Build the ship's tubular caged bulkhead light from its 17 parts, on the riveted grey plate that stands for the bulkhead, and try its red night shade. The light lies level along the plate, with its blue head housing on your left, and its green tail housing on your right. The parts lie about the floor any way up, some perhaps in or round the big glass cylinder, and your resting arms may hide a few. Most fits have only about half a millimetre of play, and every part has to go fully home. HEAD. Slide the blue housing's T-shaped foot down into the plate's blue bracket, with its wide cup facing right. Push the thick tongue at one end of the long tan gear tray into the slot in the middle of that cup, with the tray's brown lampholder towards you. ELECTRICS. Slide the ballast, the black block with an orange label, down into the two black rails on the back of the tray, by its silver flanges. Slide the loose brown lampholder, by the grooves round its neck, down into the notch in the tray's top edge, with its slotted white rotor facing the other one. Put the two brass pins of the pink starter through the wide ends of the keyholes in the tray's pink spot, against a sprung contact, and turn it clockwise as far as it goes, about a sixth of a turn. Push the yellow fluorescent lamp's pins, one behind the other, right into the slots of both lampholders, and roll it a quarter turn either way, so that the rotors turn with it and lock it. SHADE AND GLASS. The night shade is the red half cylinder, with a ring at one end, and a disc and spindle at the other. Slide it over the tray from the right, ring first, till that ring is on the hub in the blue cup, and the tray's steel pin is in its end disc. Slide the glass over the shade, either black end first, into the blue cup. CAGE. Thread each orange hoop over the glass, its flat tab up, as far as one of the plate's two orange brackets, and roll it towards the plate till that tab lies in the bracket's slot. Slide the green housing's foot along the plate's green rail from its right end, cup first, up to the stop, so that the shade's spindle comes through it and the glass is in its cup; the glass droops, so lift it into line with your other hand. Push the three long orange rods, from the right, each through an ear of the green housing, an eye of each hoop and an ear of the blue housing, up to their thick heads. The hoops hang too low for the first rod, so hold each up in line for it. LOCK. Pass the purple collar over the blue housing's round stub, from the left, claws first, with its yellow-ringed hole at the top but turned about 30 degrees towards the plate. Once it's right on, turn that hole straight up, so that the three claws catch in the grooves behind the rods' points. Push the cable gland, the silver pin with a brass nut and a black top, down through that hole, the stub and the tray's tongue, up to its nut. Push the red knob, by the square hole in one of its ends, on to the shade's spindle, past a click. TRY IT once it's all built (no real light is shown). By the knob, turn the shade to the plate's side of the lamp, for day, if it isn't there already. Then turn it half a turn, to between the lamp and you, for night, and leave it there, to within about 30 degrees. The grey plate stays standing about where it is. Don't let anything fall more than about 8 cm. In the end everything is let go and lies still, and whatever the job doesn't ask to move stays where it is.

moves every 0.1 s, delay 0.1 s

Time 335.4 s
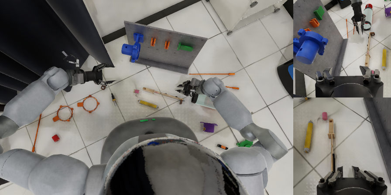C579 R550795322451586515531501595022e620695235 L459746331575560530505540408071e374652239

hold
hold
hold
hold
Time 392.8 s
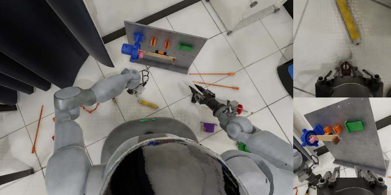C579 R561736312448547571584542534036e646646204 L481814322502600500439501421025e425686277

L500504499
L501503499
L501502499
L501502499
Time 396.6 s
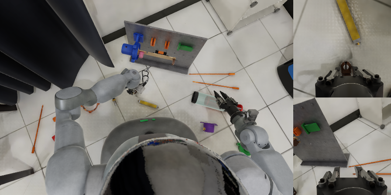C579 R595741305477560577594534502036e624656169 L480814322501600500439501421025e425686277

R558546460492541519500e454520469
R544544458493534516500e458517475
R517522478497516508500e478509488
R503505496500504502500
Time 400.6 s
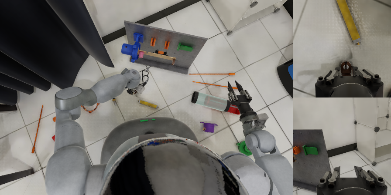C579 R605720313484535592599510513036e623651166 L480814322501600500439501421025e425686277

hold
hold
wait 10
R509522493498501502500e498506501
R522564479493504505500e495518502
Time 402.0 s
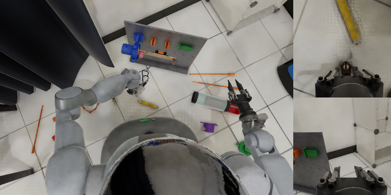C579 R605721314484534593599511513036e621653165 L480814322501600500439501421025e425686277

R525578472491506505500e494520503
R513546482494504503500e496511501
R503512495
hold
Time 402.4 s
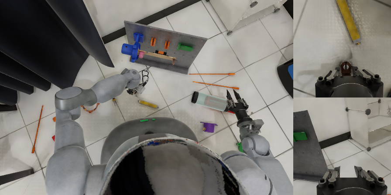C579 R611741307488541590598516506036e620659166 L480814322501600500439501421025e425686277

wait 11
R485507501498497498508 L501501499500500499516
R471514503497494497508 L501501499500500499516
R450520506496490497505 L501488499500500500513
R441525506494488496500 L500473499
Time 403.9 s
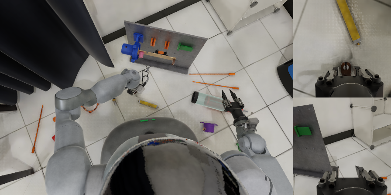C579 R604745308484544588599513511042e621661169 L480814322502600500439501421037e424685277

R434527506493487496500 L501454503500499497500
R434527506493487495500 L501443503500497495500
R433527505493487496500 L494437508502489486500
R433527505493487496500 L491435509503482477500e434483458
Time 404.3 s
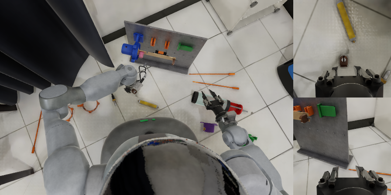C579 R580756310474555580596507527043e624669178 L479796323507600501443505418039e412678275

R434527505493487495500 L479441511503478475500e434487444
R435527505493487495500 L486445509502478473500
R435528504493487496500 L484449510503477473500
R434528504493488496500 L480453512503477473500
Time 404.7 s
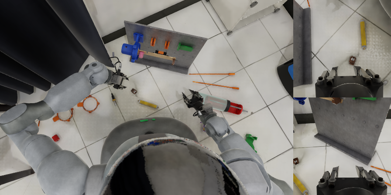C579 R555767312466565568590502544043e622683191 L471773326541590513478524405039e389671254

R433529503493488496500 L479457509502477474500
R433528503493487496500 L479457511503476474500
R434528503493487496500e477533547 L480461509502479476500e483486459
R434528504493488495500e474530551 L480467508501481479500e488488466
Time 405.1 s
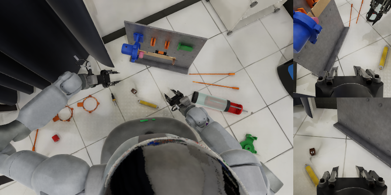C579 R530779313460574554581500559043e613698206 L463755330565567536523528407039e377663235

R434529503493487495500 L485473508502485484500
R432528503493487496500 L488480505502489488500
R439526503493489496500e494499595 L496488502501495493500
R450526500495488494500e487493588 L498497500
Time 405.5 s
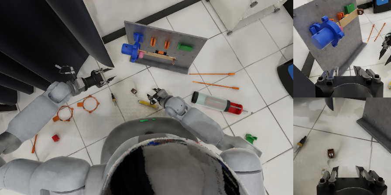C579 R504789316457581540571503570043e603706231 L458746332569551551546523414039e374659225

R464525496496490494500 L500498501
R469518496497492496500 L500498501
R482509497498496498500e488498522 L500498501
R493503498e497497511 L500498501
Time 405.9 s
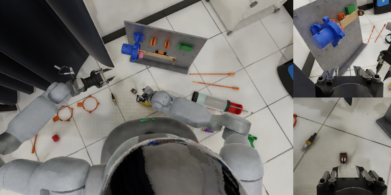C579 R490797316459586531563502578043e596705254 L457746332569551551546523415039e374658225

R499502498
hold
hold
hold
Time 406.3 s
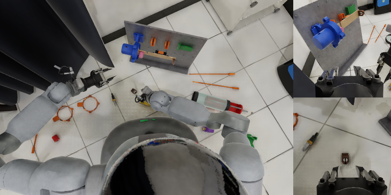C579 R489797315459586530562502578043e595705257 L457745332569551551547523415039e374658225

hold
R493511504
R487523509
R484527509
R486526508e479499520
R489521506e485496520
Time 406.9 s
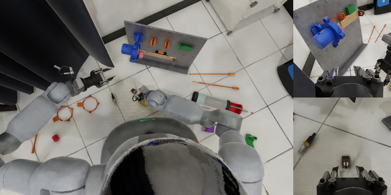C579 R484806319459586530563503578043e589706259 L457745332569551551547523415039e374658225

R494517505
R495513501
R495509502
R496506503e495496510
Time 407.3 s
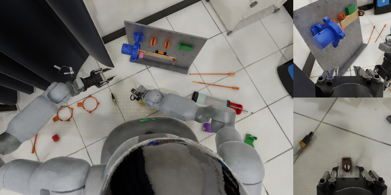C579 R482812321459586530562502578043e583705265 L457745332569551551547523415039e374658225

R496505502e496495512
R498503500501499500460
R498502498500499500460
R500501498500499500469
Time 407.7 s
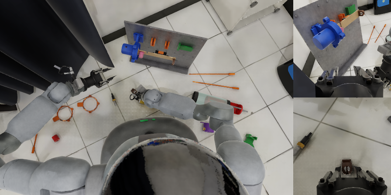C579 R481813321459586531562502578028e582704267 L457745332569551551547523415039e374658225

R500501499500499500475
R500501498500500500475
R501501499500500500475
hold
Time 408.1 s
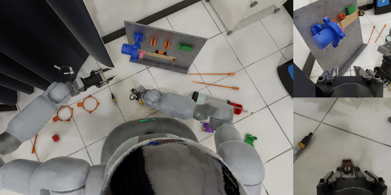C579 R481813321458586531562502579026e582704267 L457745332569550551547523415039e374658225

hold
hold
hold
R501487499
R501474499
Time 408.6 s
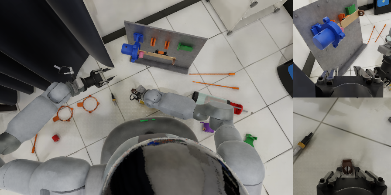C579 R481813321459586530562502579026e583704267 L457745332569550551547523415039e374658225

R500454500499503505490
R502441501498507509490e535486500
R509436500495512515490e546484492
R512434499494514520490
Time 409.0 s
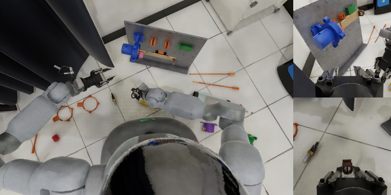C579 R482795319453583530567511574026e594700266 L457745332569550551547523415039e374658225

R518436502493517523490
R519438505492519525490
R520440510492519526490
R520442513493518526490
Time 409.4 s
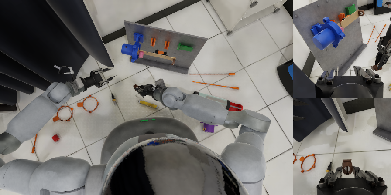C579 R488771319435568533573545552026e612695255 L457745332569550551547523415039e374658225

R520444518493518526490
R519445520493517527490
R518446525493517527490
R518447528493517526490
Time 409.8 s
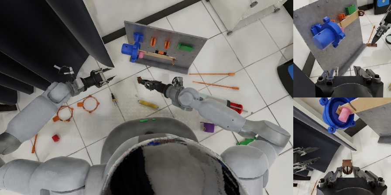C579 R495749325422545543558577526026e623690244 L457745332569550551547523415039e374658225

R516448532495515526490
R514449534496514527490
R513455540496515526490e486516486
R510458543497514526490e478523489
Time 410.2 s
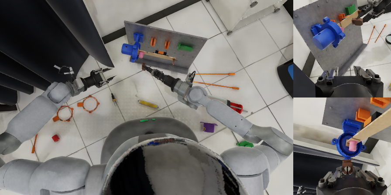C579 R501729337420519557528596507026e624690237 L457745332569550551547523415039e374658225

R506476541498512523490
R505496538499510519490
R502515521499505510490
R500522509500501503490
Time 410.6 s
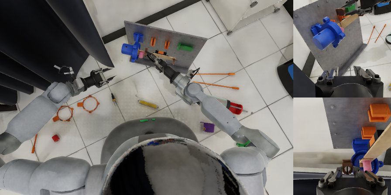C579 R503724351428498569498600501026e615699235 L457745332569550551547523415039e374658225

R499514503
R498505501
R498497501
R498497501
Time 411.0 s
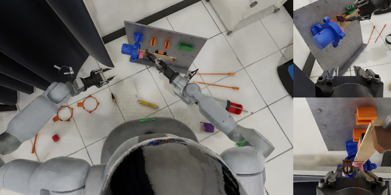C579 R503728352428498569498600501026e612701235 L457745332569550551547523415039e374658225

R498497501
R498497501
R499498501
hold
hold
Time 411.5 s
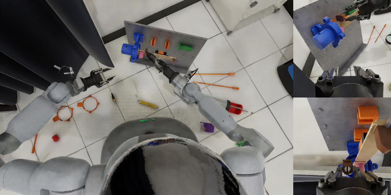C579 R503728352427497569498600501026e612701236 L457745332569550551547523415039e374658225

hold
R502502500501501501490
R503505501
R503508500
R501507499
R500504499
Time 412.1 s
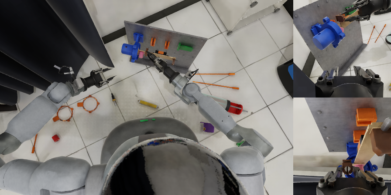C579 R504729353428496569497600502026e612701236 L457745332569550551547523415039e374658225

R500503498
R500502499
R500502499
R500502499
hold
R500502498
R500502498500500501490
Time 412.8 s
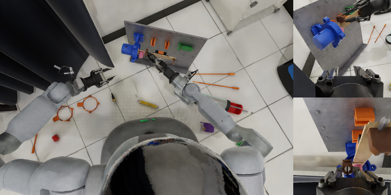C579 R504729352428496569497600502026e611701236 L457745332569550551547523415039e374658225

R500502499
R500503500
R500503500
R500503500
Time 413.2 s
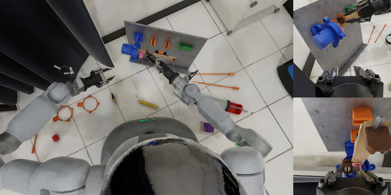C579 R504730352428495569496600502026e611702235 L457745332569550551547523415039e374658225

R500502500
R500502500
R500502500
R499503500
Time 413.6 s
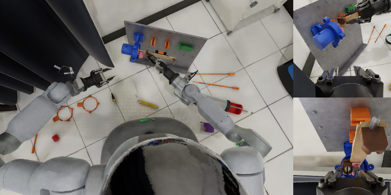C579 R504731352428495569496600502026e611702235 L457745332569550551547523415039e374658225

R499503500
R499504500
R499504500
R500503500
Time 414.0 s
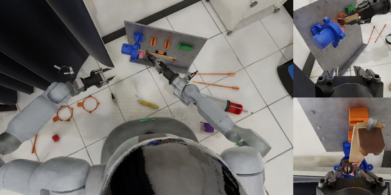C579 R504732352428495570495600502026e610702235 L457745332569550551547523415039e374658225

hold
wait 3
R500504500
R500508500
R500511500
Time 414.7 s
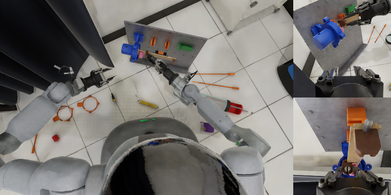C579 R504733352428495569496600502026e610702236 L457745332569550551547523415039e374658225

R500511500
R500511500
R500510500
R500507500
